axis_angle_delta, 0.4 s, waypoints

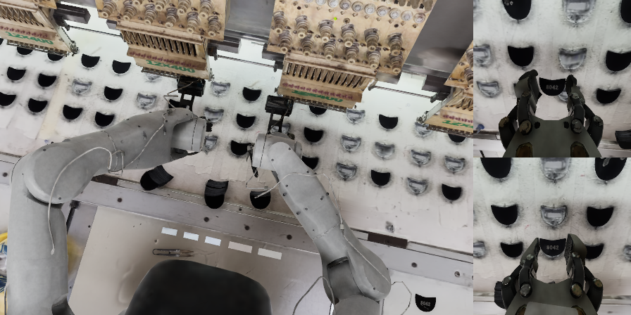R 562 -76 39, 44 0 -90, 2 -100 1, 50. L 570 157 38, 44 6 -90, 6 -100 -4, 50. Camera 180 -44 1194, 26 6 -96, 21 -98 0

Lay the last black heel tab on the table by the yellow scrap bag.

right position: -9.8 -11.5 1.3; rotation: 0.10 0.13 0.99 2.7; gripper: 4.6
left position: -12.6 5.3 3.1; rotation: -0.01 0.12 -0.99 16.7; gripper: 4.6
